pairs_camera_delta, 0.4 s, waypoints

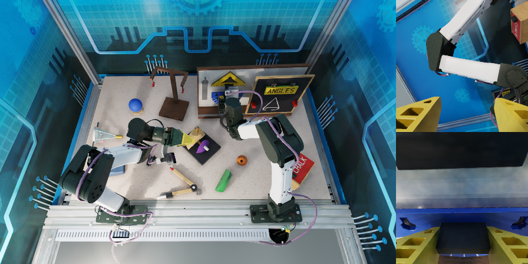R 140 -164 1060, -4 -69 72, 100 -4 2, 40. L -28 30 792, 97 16 -17, 16 9 98, 50. Camera 961, -1 -50 -87

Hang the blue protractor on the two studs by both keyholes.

R: position x=+1 y=-6 z=+4 rotation rx=+0.1 ry=+0.6 rz=+0.2 grip=-11 | L: position x=+0 y=+0 z=+0 rotation rx=+0.1 ry=+0.0 rz=+0.0 grip=+1
